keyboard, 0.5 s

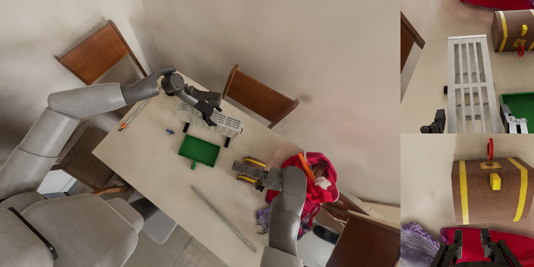R 258 709 -19, 7 100 -1, 37 -1 93, 24. L 79 659 261, 72 64 -27, -35 0 -94, 70. Camera 871, 0 96 27, 100 0 0

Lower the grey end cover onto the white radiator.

R> x1 L> a29 r33 w29 k1 q3 l2 x1
